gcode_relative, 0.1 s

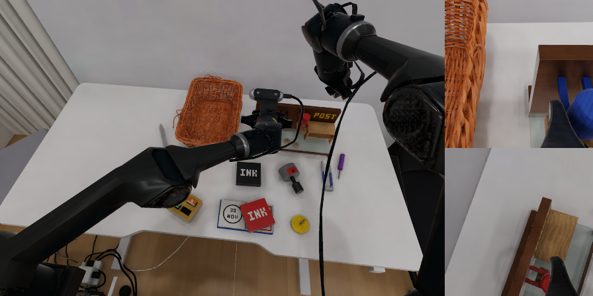R 497 -273 261, 30 -44 -85, -92 -38 -13, 36. L 514 -116 114, 82 -2 -57, -3 -100 -1, 37. Camera -1 -35 681, 55 6 -83, 10 -99 0

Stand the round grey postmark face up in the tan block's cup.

T1 G91 G1 X0.0 Y0.0 Z0.0 A0.0 B0.0 C0.0 S36.8
T2 G91 G1 X0.0 Y0.2 Z-0.4 A0.0 B0.0 C0.0 S37.0
